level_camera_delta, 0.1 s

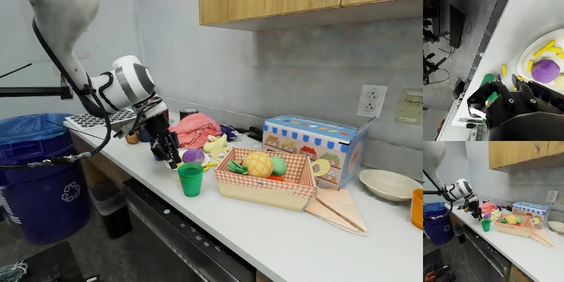R -124 334 643, 37 92 -9, 26 -1 96, 36. Camera 403, -1 38 93, 100 2 0

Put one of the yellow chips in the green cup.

R506498502498500497500
